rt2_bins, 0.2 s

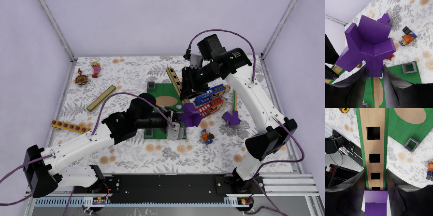R 268 -62 291, 14 61 -78, 38 -76 -52, 31. L 196 -48 256, 17 -92 -35, -72 12 -68, 25. Camera -169 11 944, 51 1 -86, 1 -100 -1

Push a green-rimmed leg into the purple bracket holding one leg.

0 119 125 127 126 134 129 255 136 132 129 128 125 137 255
